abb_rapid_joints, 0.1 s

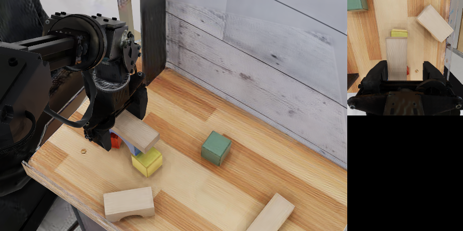R joints 21 12 31 3 49 -68, 264 93 80, -3 0 -100, -100 8 3, 55. Camera 20 -158 649, 44 30 -85, 57 -82 0
MoveAbsJ [20.6,11.9,31.2,2.8,48.9,-67.8], vmax, fine, tool0;
g_MoveTo 54.5;

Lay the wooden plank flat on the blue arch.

MoveAbsJ [20.4,5.8,27.8,2.3,57.4,-67.5], vmax, fine, tool0;
g_MoveTo 56.0;
